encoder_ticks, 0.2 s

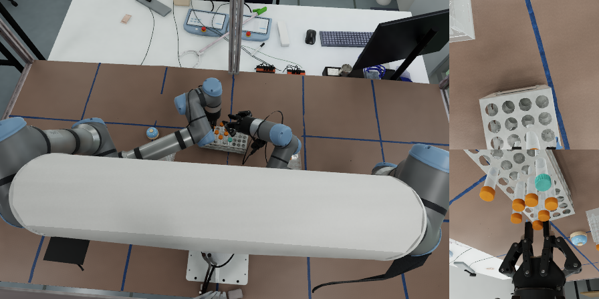R joints 32 -57 99 -37 91 203, 504 1 272, 49 68 -55, -81 58 0, 36. L joints -41 -145 -78 -84 -118 -134, 544 76 129, -2 3 -100, 96 -27 -3, 29. Camera -151 -27 1394, 42 3 -91, 7 -100 0
2409,1400,3177,1633,3086,4355,36,1587,399,1155,1096,710,527,29

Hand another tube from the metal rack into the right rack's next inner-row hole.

2409,1400,3177,1633,3086,4355,36,1584,398,1150,1102,709,529,0
